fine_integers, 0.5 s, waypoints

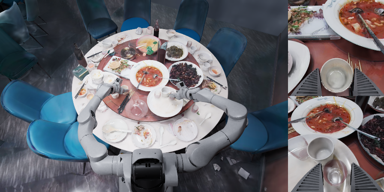R 640 -248 196, 55 29 -78, 46 -89 0, 69. L 761 180 110, 54 -29 -79, -47 -89 0, 79. Camera -164 17 1430, 54 -1 -84, -3 -100 0
64002,-24819,19643,-27447,-6667,-9541,6857,76067,18010,10998,27493,-6788,9456,7884

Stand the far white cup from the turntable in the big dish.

61442,-28451,24609,-28277,-4854,-9722,6861,74496,15099,20266,27490,-6774,9522,7270
